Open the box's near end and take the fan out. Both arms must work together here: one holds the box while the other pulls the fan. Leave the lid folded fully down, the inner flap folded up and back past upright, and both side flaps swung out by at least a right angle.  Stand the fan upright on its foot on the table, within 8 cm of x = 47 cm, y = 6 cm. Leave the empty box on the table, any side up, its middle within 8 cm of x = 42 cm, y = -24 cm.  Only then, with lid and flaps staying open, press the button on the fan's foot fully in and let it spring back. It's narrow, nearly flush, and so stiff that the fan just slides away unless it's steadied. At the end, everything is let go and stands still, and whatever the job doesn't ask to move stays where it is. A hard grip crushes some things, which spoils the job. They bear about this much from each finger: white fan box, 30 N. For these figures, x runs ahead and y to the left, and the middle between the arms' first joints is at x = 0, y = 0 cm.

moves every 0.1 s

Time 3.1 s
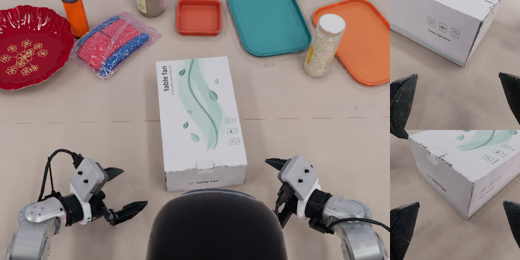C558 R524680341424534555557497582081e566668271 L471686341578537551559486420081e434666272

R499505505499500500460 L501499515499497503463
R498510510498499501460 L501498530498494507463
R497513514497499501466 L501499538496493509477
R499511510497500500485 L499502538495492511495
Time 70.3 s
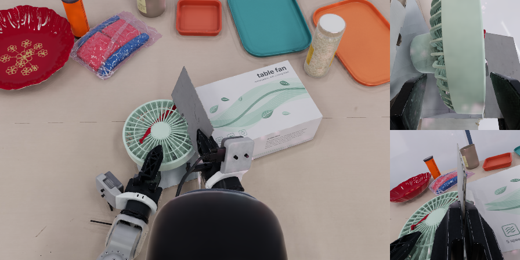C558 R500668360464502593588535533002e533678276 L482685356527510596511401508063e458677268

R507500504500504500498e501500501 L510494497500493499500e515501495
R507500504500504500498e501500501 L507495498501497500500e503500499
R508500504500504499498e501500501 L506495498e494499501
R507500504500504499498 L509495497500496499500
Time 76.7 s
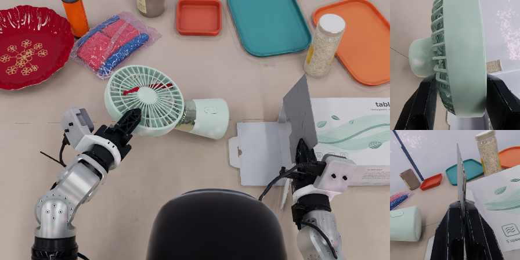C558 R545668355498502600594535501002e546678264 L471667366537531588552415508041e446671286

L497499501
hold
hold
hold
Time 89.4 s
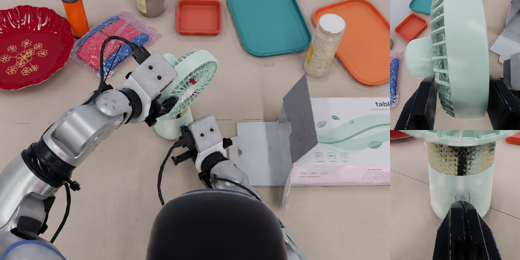C558 R491691375449526582585501552000e534669296 L487654372549555567565527429041e438637309

R497501502 L502509497
R498501502 L502509497
L502509497
L502508496
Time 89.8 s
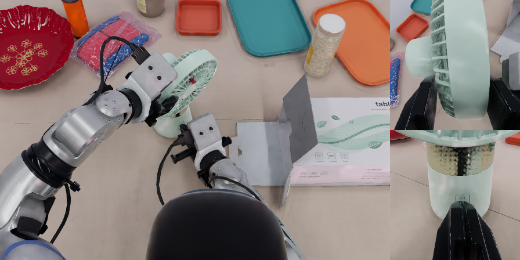C558 R491690375450526583586501552000e534669297 L487654372549555568566528430041e438637309

L502508496
L502508496
L502509496497501500490
L502509496497501500490
L503508496497501500490
L502508497497501500490
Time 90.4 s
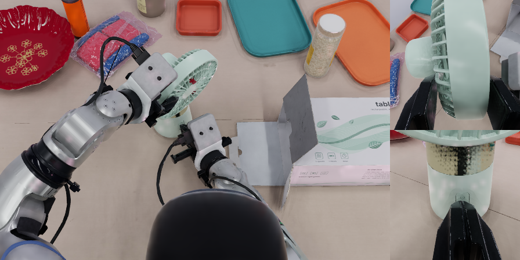C558 R491691375450526583586501552000e534669297 L487654372549555568566528430041e438637309

L502509497497501500490
L502508497497501500490
L502508497497501501490
L502509496497501501490
R505499490 L500503499497501501490
R512498481 L497497501497501501490
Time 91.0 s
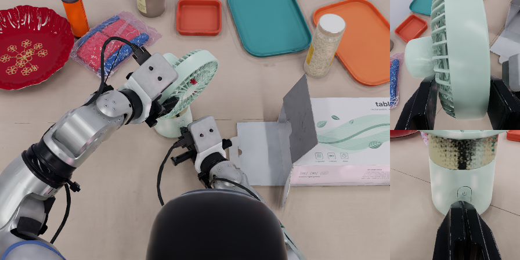C558 R492692373450527582585502552000e535670295 L487654371550555566564527429040e438637309

R516493474501499500540 L496498501497500500538
R517491472502499500540 L496498501499499500539
R517490469502499501528 L496493503503498500532
R518490468501499501508 L499481507507498498512
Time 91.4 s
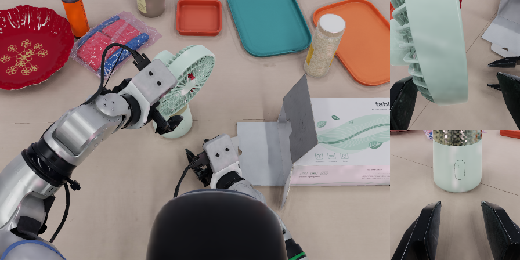C558 R499691363450527582585500552039e543675286 L486659369550563560563522425077e438636309

R510491479 L499480508508498498500
R503493490 L498479509508498498500
R500497497 L492473500508498499500
R501500497 L486466491508498499500
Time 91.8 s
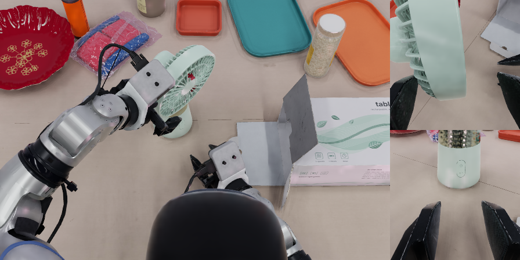C558 R500688360449526582585499553039e546676282 L486659368549563560563521425077e437636309

R501502498 L484462487508498498500
R502502498 L489464489508499498500
R501501498 L491468493508499498500
L494474499508499498500
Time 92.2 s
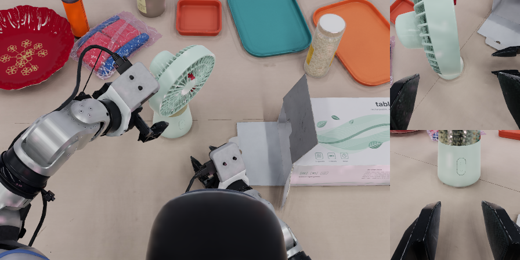C558 R500689359449526582585500553039e546676282 L480652361549563560563522425077e432633304

L495476500508499498500
L495476501508499498500
L493476500508498499500
L494476501508498499500
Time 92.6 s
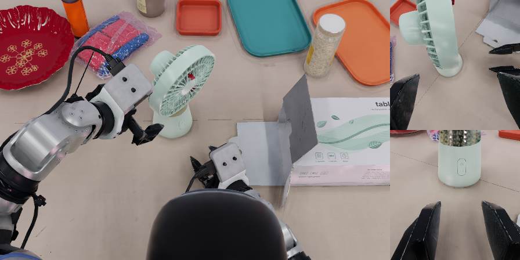C558 R500688359449526582585500553039e546676282 L479650359550563560563521425077e430632302

L495477502508498499500
L494478503508498498500
L494478503508498498500
L495479504508498498500
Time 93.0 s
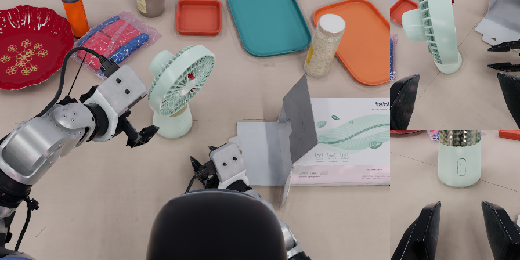C558 R500688359449526582585500553039e546676281 L477648357550563560563521425077e429631300

L498480505508498499500
L498482507507498499500
L498483508507498499500
L498482509508498499500
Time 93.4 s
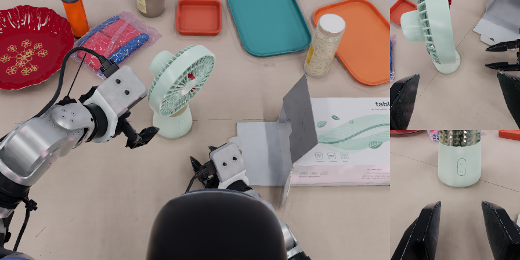C558 R500688359449526582585500553039e546676281 L477647356550563559562521425077e429630300

L498483509508497499500
L498485508507497499500
L498490504504499499500
L500495502
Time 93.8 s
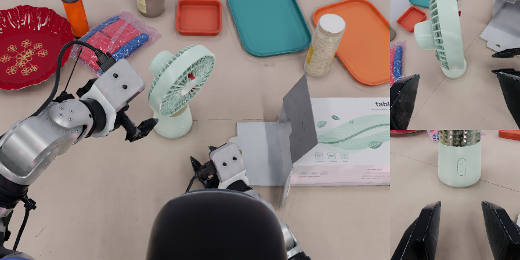C558 R500688359449526582585500553039e546676281 L477644358550559564564525427077e429630300

L500498501
hold
hold
hold
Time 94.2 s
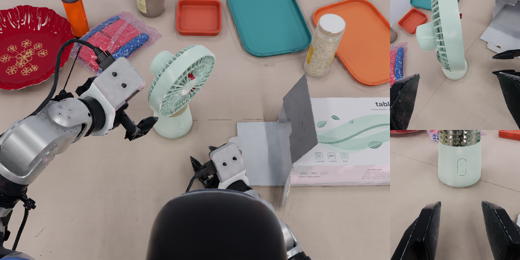C558 R500688359449526582585500553039e546676281 L477643358550558564564525427077e429629300

hold
hold
hold
hold
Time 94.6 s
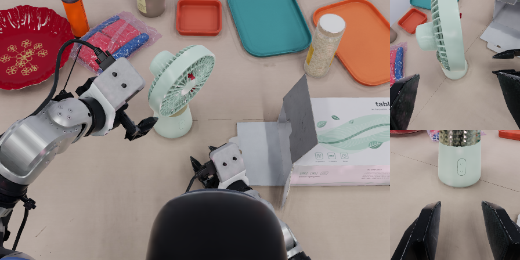C558 R500688359449526582585500553039e546676281 L477643358550558564564525427077e429629300

hold
hold
hold
hold
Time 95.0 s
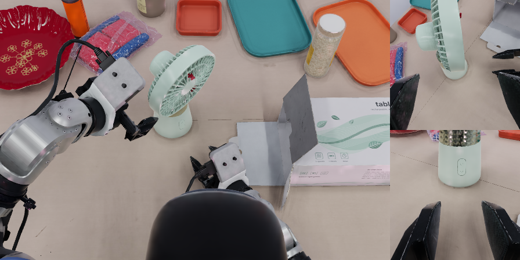C558 R500688359449526582585500553039e546676281 L477643358550558564564525427077e429629300

hold
hold
hold
hold
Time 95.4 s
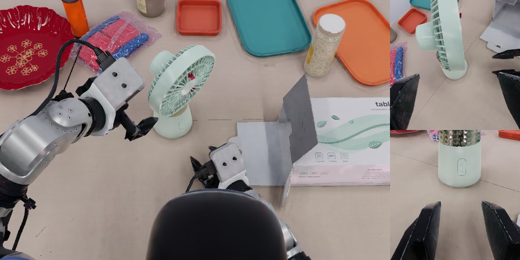C558 R500688359449526582585500553039e546676281 L477643358550558564564525427077e429629300

done
